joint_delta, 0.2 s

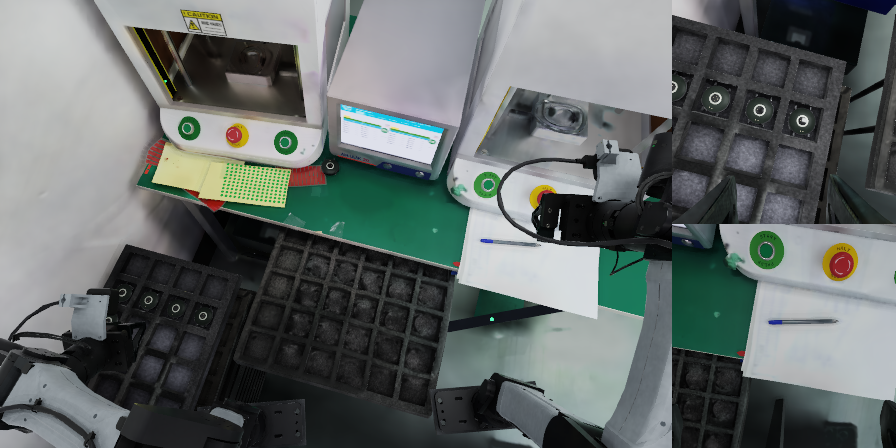R joints -22 77 97 -84 -7 -11, 263 -315 315, 45 -6 -89, -16 -99 -1, 98. L joints 67 79 58 -61 33 68, 181 426 147, 55 -10 -83, -8 -99 7, 44. Camera 50 48 864, 39 -1 -92, -7 -100 -2

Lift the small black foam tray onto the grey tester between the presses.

R467500500500499497500 L606659497567597735499
